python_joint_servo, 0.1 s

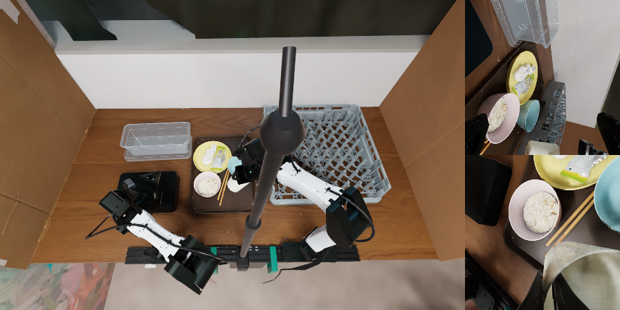R joints 39 86 62 -34 -21 22, 257 30 171, 17 59 -79, 42 -77 -49, 8. L joints 55 50 30 -39 64 -35, 225 314 200, 87 -30 -38, 36 -13 92, 90. Camera -140 43 1006, 51 0 -86, -1 -100 0
right.servo_j([0.687, 1.508, 1.088, -0.592, -0.369, 0.383])
right.gripper.move(0.008)
left.servo_j([0.953, 0.865, 0.527, -0.688, 1.115, -0.604])
left.gripper.move(0.090)

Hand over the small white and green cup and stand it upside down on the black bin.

right.servo_j([0.584, 1.506, 1.102, -0.510, -0.644, 0.460])
right.gripper.move(0.000)
left.servo_j([0.764, 0.753, 0.426, -0.424, 1.158, -0.946])
left.gripper.move(0.091)
